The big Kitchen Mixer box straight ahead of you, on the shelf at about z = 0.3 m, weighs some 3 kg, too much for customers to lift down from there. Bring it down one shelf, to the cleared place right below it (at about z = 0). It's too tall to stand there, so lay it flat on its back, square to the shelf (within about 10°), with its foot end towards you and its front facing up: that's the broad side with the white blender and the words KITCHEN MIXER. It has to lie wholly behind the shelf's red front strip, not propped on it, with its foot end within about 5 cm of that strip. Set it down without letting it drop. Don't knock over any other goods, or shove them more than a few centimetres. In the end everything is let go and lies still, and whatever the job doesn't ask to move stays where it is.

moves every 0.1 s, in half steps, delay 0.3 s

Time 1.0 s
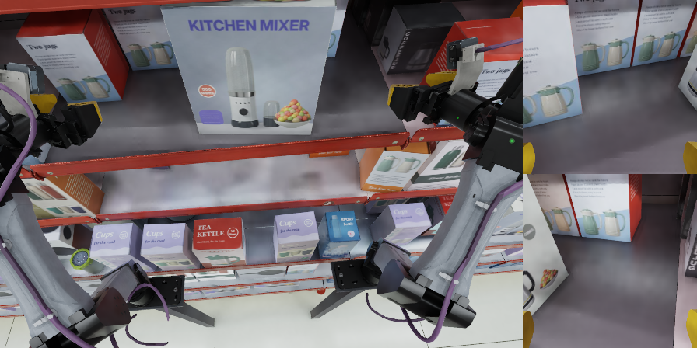C559 R568595362456524586590509543086 L411596352529528592596498471084

R440464499525442510500 L568452530531552495500
R442472493523442508500 L568458526529552494500
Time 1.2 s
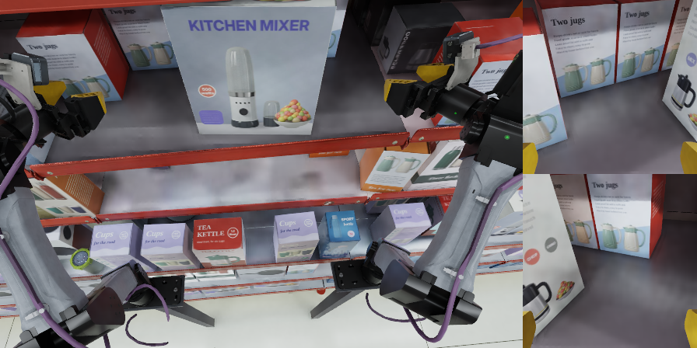C559 R564593363445516582584509554083 L415593356539520590592499460081

R445478489520444506500 L570466522524554496500
R449482487518446504495 L573474514522554496494
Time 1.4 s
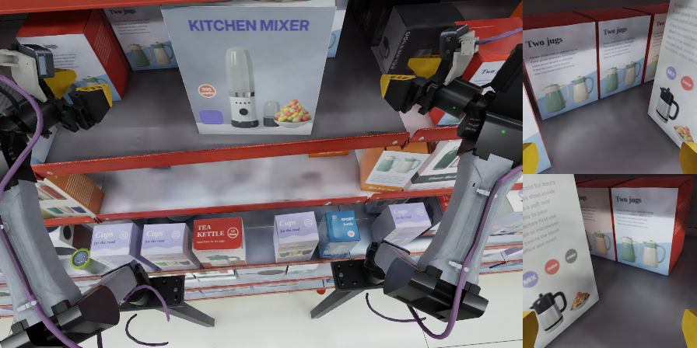C559 R560590365435510575576508564080 L419591360550514586587500450080

R451488488516446503495 L571482512518556498494
R455496488512450503495 L569498512512556497494
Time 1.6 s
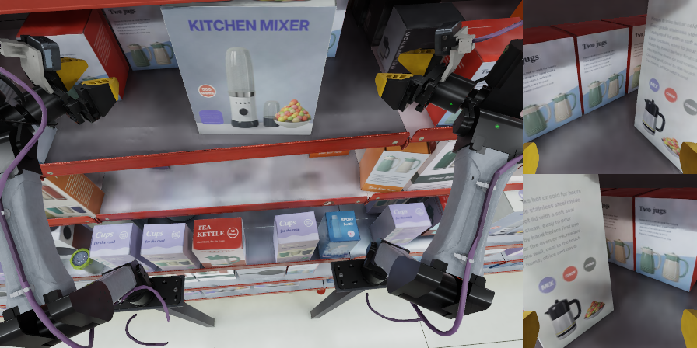C559 R557589365426505567567506574079 L424589363560509579580501440080

R456502494510452501500 L569510514506556497500
R462508503506460501500 L567524514498554496500
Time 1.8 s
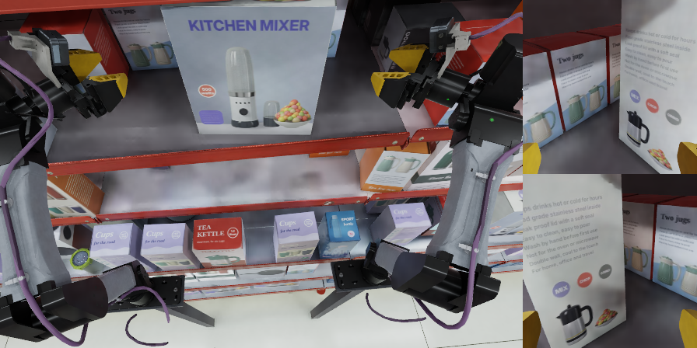C559 R553588366418502557557504582076 L429588364570505571571503430076

R463512511504466500500 L565534514492554495500
R466514525500470500495 L562528524492554495500
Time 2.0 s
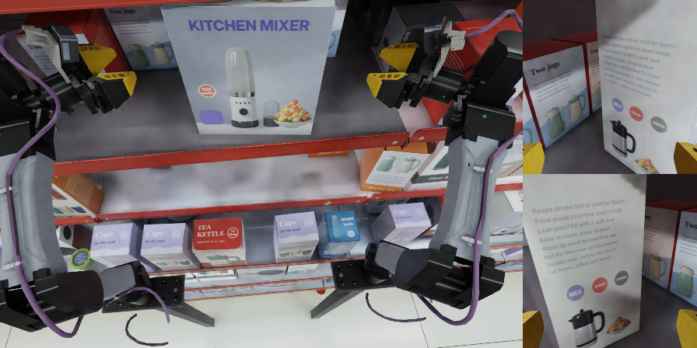C559 R550588365412500548548502588074 L435588366579503561561504421073

R467510535500474500495 L556516529494550495500
R477506530498482500500 L540498522500538498500
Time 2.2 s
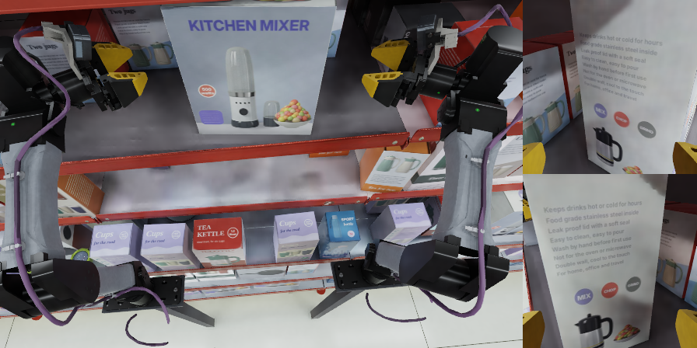C559 R547589366408499539539500592073 L440590368587502550550502413072

R482492524504486500500 L531480517508530499494
R483480515508488499500 L525470510512526501494
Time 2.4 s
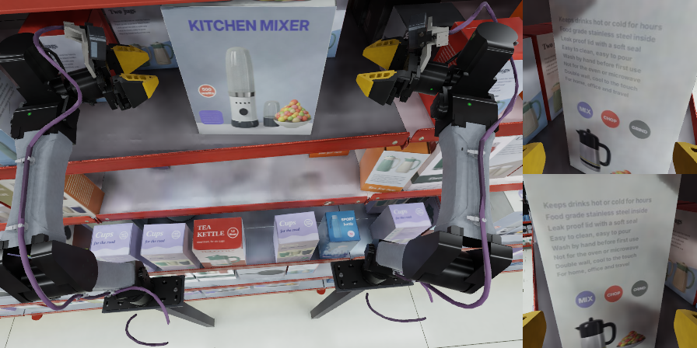C559 R544591368405499532532501595070 L445595371592503538538497408072

R481478514510488499500 L523472514512522501500
R483482515506488499500 L519482518508520501500
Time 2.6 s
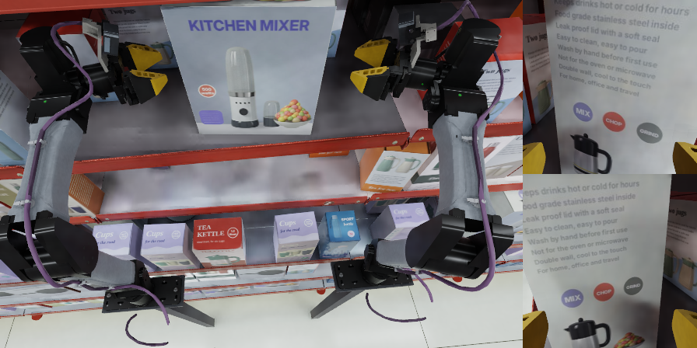C559 R543593372404499529529505596069 L447597374595503531531494405072

R485486513504490500500 L515494515504516500500
R487486509502490500500 L513496513502514500500
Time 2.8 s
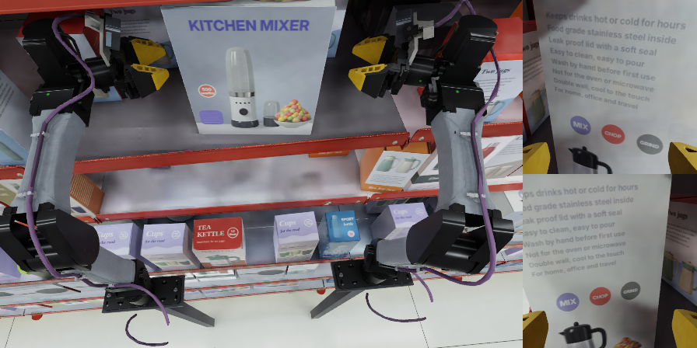C559 R542592374404499527527502596069 L450594376597502525525497403067

R487486509502490500500 L513494511504514500500
R487484509502490500500 L513490511504512500500
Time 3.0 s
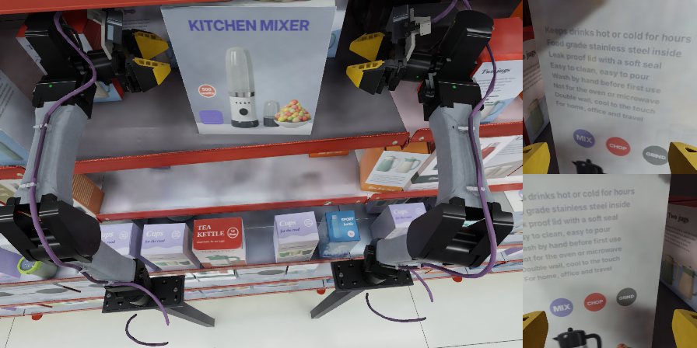C559 R541592375403499525525501597069 L451593378598501521521499402067

R487486509502492500500 L513490513504512500500
R490488505502492500500 L511494509504510500500
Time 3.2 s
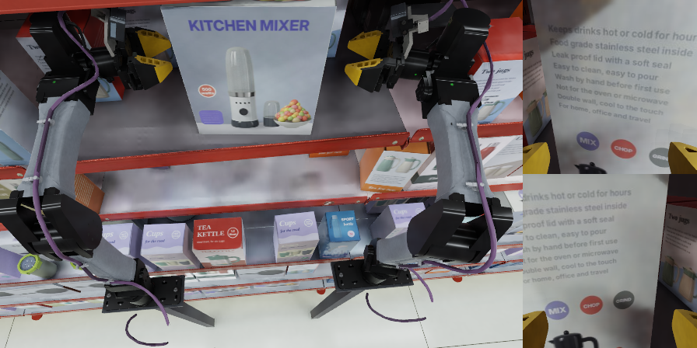C559 R540592376403499524524501597069 L451593379598501519519499402067

R492488501502494500500 L508496505502508500500
R494488499502494500500 L504498500500506500500
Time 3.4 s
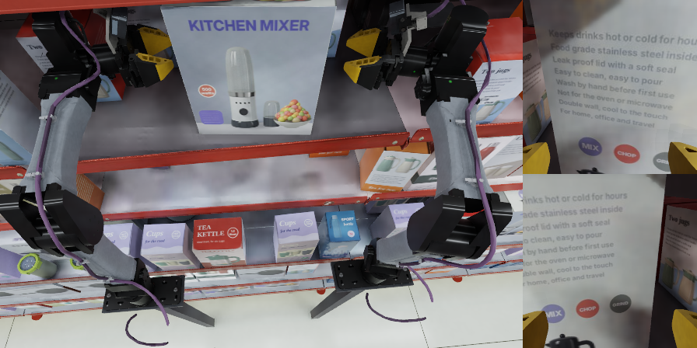C559 R539591378403499523523501597069 L452593380599501516516500401067

R494488497502494500500 L504498500
R494490497 L504498500
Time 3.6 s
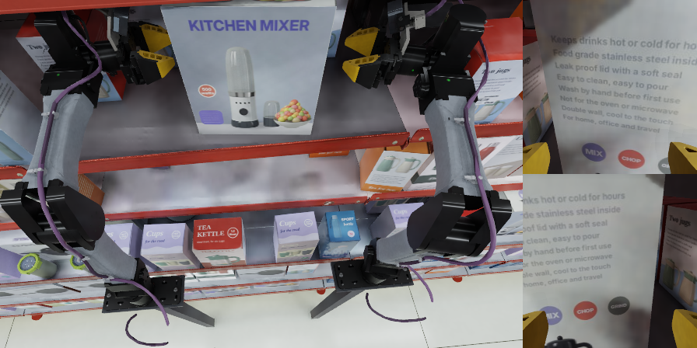C559 R539591378403499522522501597069 L453592381599501515515501401067

R494490497 L504498502
R494492497 L504498502
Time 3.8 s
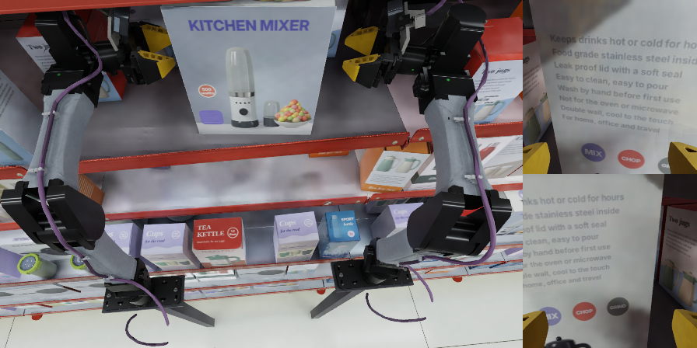C559 R539591378403499522522501598069 L453592381599501515515500401067

R494492497 L504498502
R494494499 L504498502
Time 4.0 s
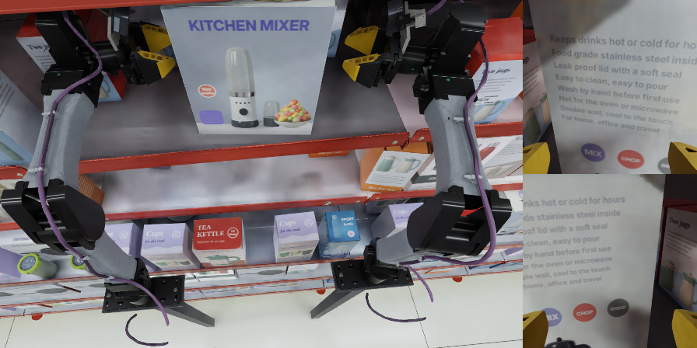C559 R539591378402499522522500598069 L453592381599501515515500401067

R494494499 L504498500
R494494499
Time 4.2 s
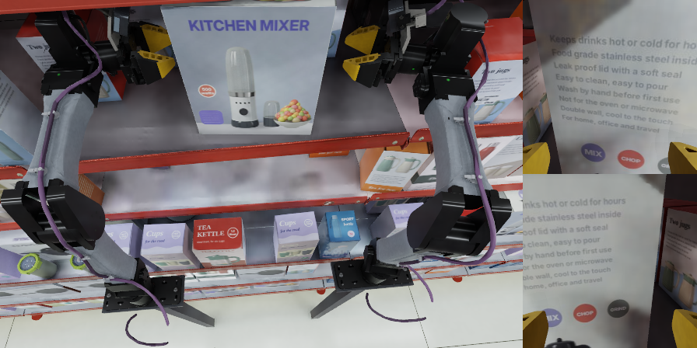C559 R539591378402498522522500598069 L453592381599501515515501401067

R494494499
R494494499
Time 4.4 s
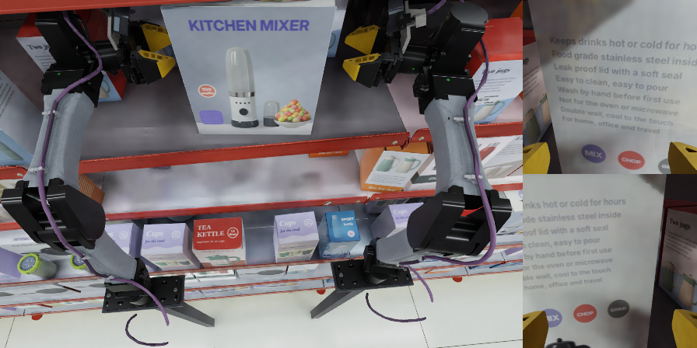C559 R539590378402498522522500598069 L453592381599501514514501401067

R496494500
R498494498
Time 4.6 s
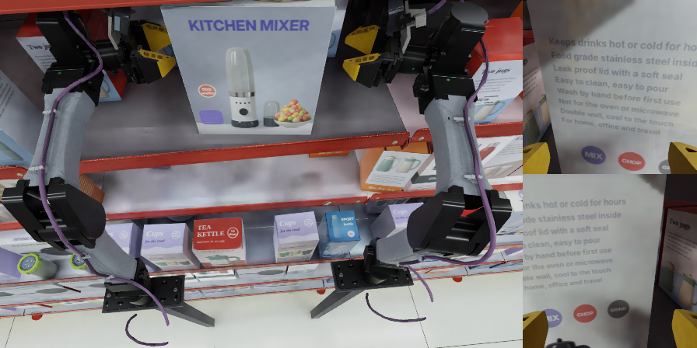C559 R539590378402498522522500598069 L453592381599501513513501401067

R498496498
hold
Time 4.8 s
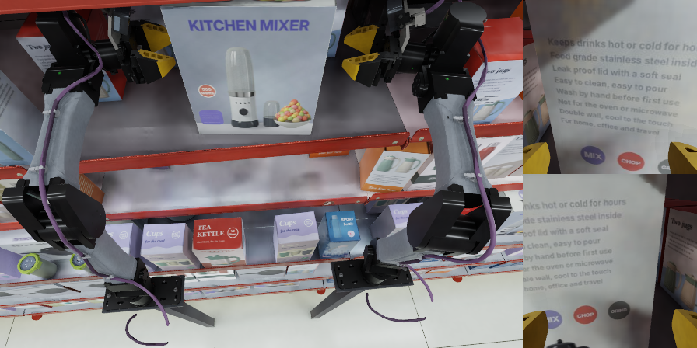C559 R539590378402498521521501598069 L453592381599501513513501401067

hold
hold
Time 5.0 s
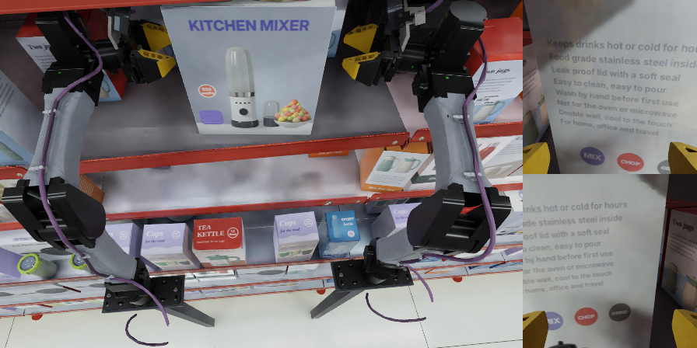C559 R538590378402498520520501598069 L453592381599501513513501401067

hold
R472498502502490500500 L514500501500504500500
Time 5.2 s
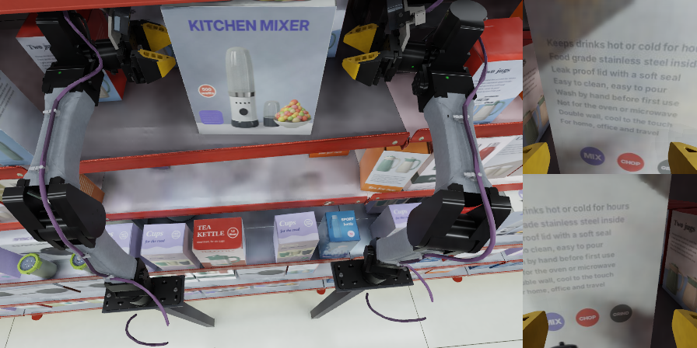C559 R538590378402498519519500598069 L453592381599501513513501401067

R445498505502480498500 L528500502500508500500
R440498503502478500500 L536500503500508500500
R452502502500484500500 L534500505500506500500
R460506502498486500500 L536502499498506500500
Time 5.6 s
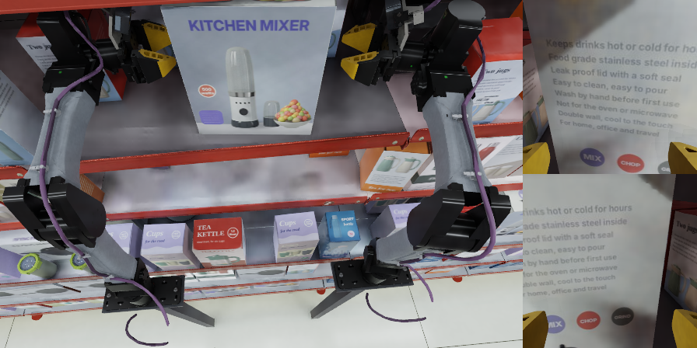C559 R536589378401498516516500599069 L454592381599501511511501401067

R455502506500486500500 L541502496498506500500
R448504499496482500500 L546498476498512500500
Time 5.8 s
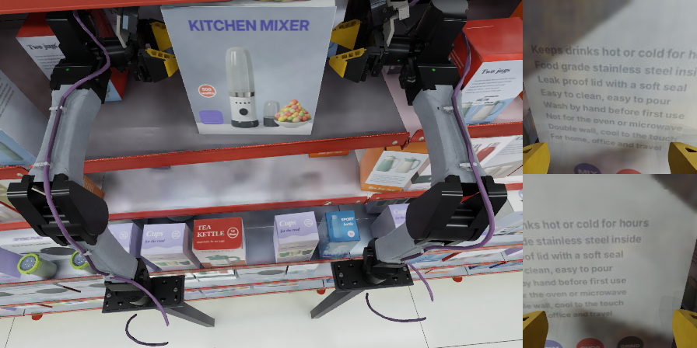C559 R530589378400498509509499600069 L458592381600501508508501400067

R441510489492480499500 L558494453496520500500
R433516490486482499500 L553486442496518500500
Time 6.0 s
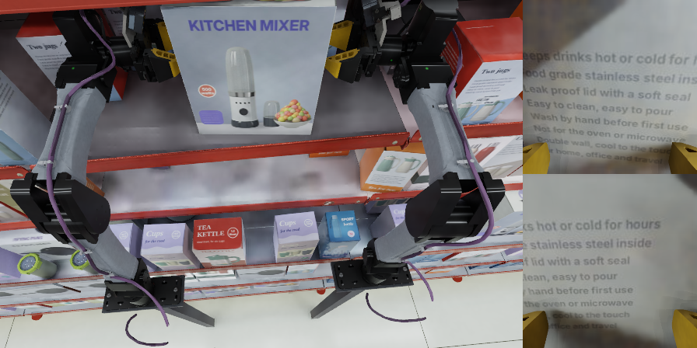C559 R527589378400498506506500600069 L460592381600501506506502400067

R424522493484480499500 L546480432496516500500
R418522493484480499500 L543480427498514500500
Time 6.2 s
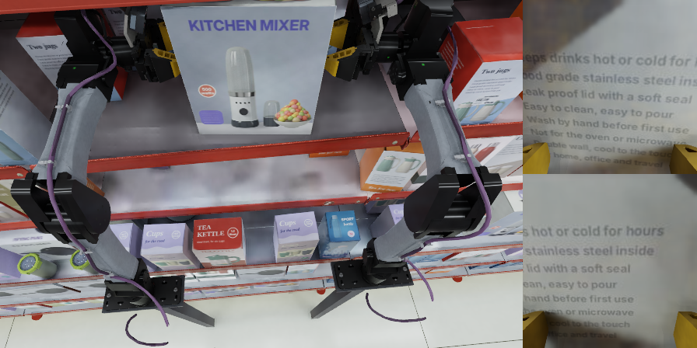C559 R526589378400499502502499600068 L461592381600501505505502400066

R412522492484480499500 L541480423498514500500
R409524490482480498500 L541480421500514500500
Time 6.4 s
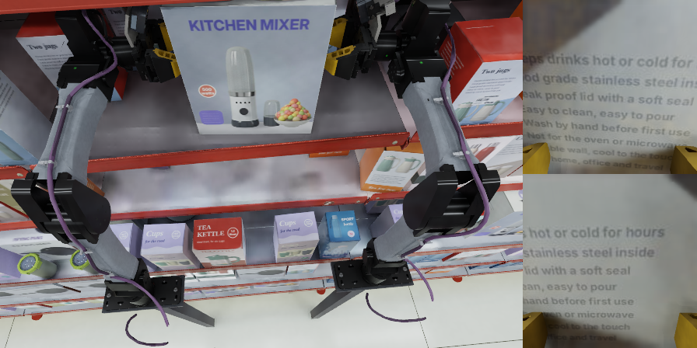C559 R525589379400499501501500600068 L461592380600501504504501400066

R402524491482480498500 L541480419502516500500
R399524489482480498500 L544480416502516500500
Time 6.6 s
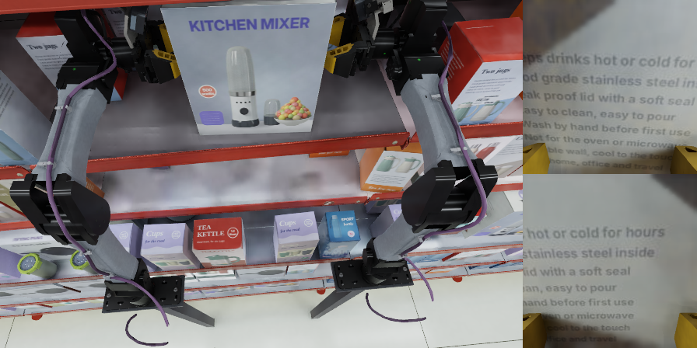C559 R524589381400499499499500600068 L461592380600501505505499400066

R393526487482482498500 L544480414502518500500
R399526481484484499500 L551480418504522500500
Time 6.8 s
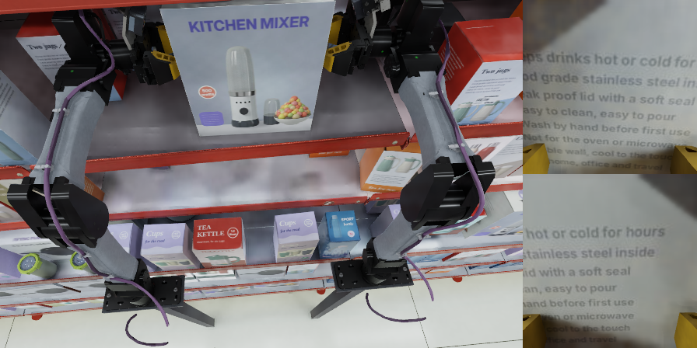C559 R523589382400499498498500600068 L460592379600501507507498400066

R406526474484484499500 L559480423506526499500
R410522470488484499500 L562484433508526499500
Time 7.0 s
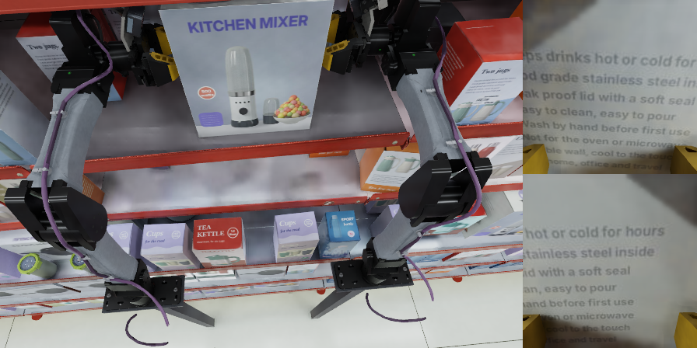C559 R523589383400499496496500600068 L459592378600501508508497400066

R412520468490484499500 L564486439508524499500
R415518466492484499500 L563490445508524499500
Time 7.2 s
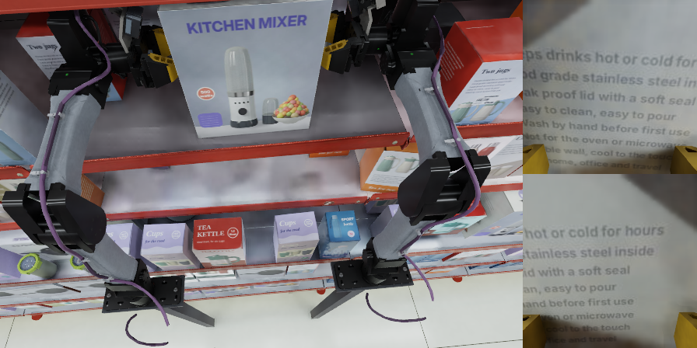C559 R522589383400499496496500600068 L459592378600502509509497400066

R415516462494484499500 L565492449508522499500
R417514461494482499500 L564496455508520499500
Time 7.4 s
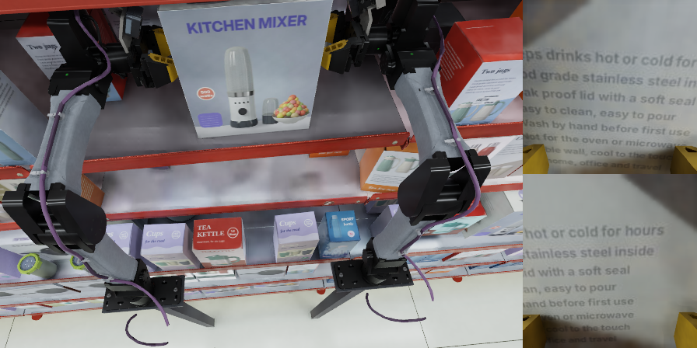C559 R522589383400499496496500600068 L459592378600501509509497400066

R417512459496482500500 L566498460508520501500
R419510457498482500500 L565502464508518501500
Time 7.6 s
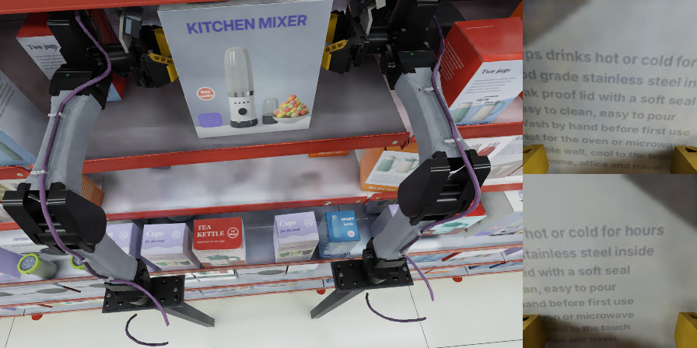C559 R522589383400499496496500600068 L459592378600501509509497400066

R419510457498482500500 L565500464508518501500
R419510457498482500500 L565500464508518501500
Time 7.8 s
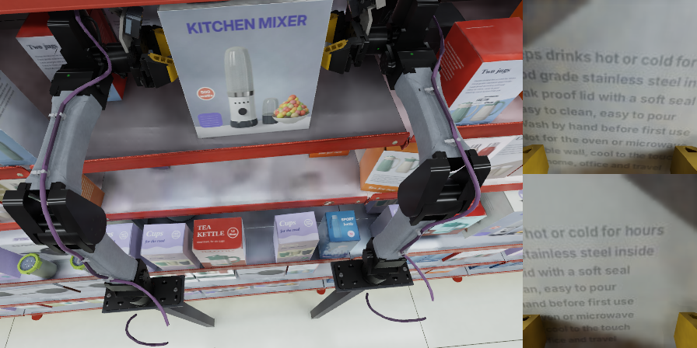C559 R522589383400499496496500600068 L459592378600501508509497400066

R419510457498482500500 L565500464508518501500
R419510457498482500500 L565500464508520501500
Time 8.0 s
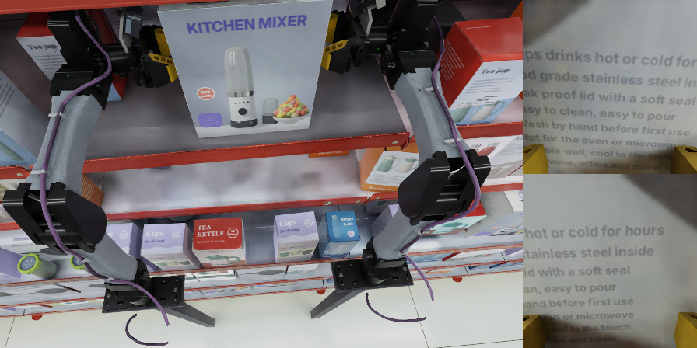C559 R522589383400499496496500600068 L459592378600501509509497400066

R419510457498482500500 L565500464508520501500
R419510457498482500500 L565500464508520501500
